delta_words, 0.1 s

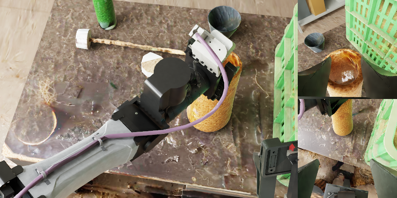R 189 500 152, -13 50 85, 99 0 16, 87. L 137 598 373, 72 8 69, 69 0 -73, 50. Camera 868, -3 90 44, 100 3 0

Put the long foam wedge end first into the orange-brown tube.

R right 0 tipaway 0 open 1 L left 30 up 43 near 29 tipaway 1 tipright 1 open 18
